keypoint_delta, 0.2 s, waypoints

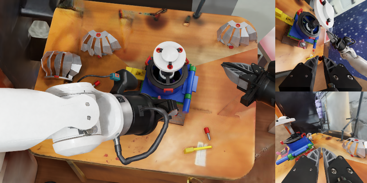R 210 813 400, -75 26 60, 66 27 70, 6. L 69 736 262, 68 67 29, 71 -71 -2, 10. Camera 924, 0 92 39, 100 0 0

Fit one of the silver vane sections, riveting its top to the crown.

R502502507510506511505504503 L500500500492507500507493500
